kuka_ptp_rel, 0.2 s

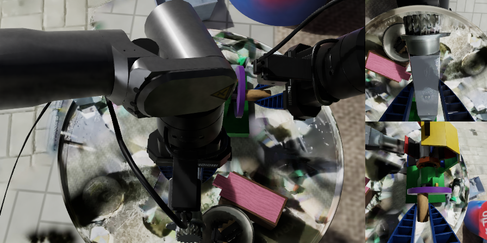R joints -69 -61 54 -87 81 -63 32, 476 -100 138, 17 54 -83, 98 2 21, 20. L joints -114 42 -98 -91 -57 -73 25, 317 31 146, -21 0 -98, -2 100 0, 41. Camera 126 34 797, 41 1 -91, 3 -100 0

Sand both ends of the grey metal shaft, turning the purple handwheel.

R: PTP_REL {A1 1.96, A2 -0.18, A3 0.61, A4 -1.60, A5 1.16, A6 1.90, A7 0.31}
R: GRIP(13.7)
L: GRIP(0.0)
